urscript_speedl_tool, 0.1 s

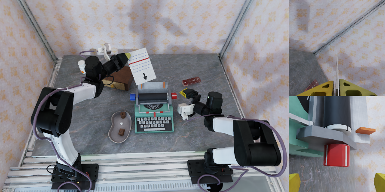R 200 751 485, -67 34 66, -2 -90 44, 74. L -70 579 619, 77 -11 63, 30 -81 -51, 1. Camera 866, 1 83 56, 100 -1 0

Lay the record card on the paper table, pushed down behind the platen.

speedl(in_tool([0.000, 0.000, 0.000, 0.00, 0.00, 0.00]), a=5) # right
rq_move(51) # right
speedl(in_tool([-0.053, 0.062, 0.093, -0.22, -0.43, 0.30]), a=5) # left
rq_move(255) # left
